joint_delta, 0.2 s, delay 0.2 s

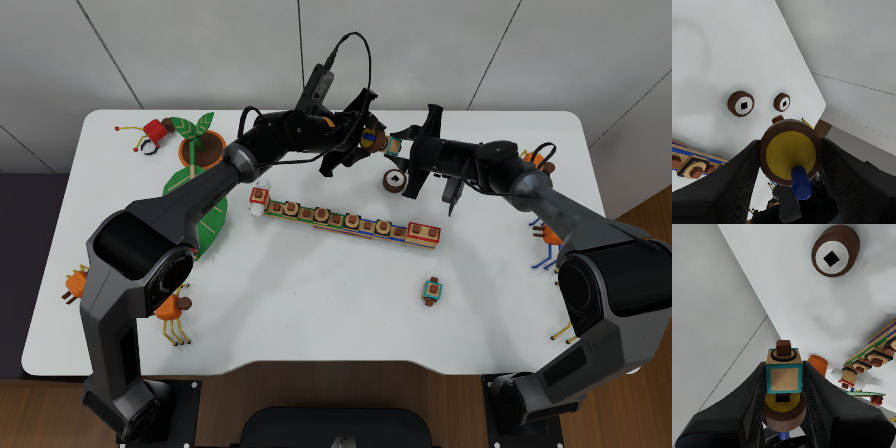R joints 8 104 -61 78 26 41, 436 -127 163, 56 56 -61, -82 28 -50, 31. L joints -34 123 -99 -33 32 -55, 441 -77 186, 33 -65 -68, 53 -47 71, 52. Camera -1 -1 854, 38 -1 -93, -2 -100 1

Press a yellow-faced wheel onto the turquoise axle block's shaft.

R503499494492499510469 L500500500501500500459
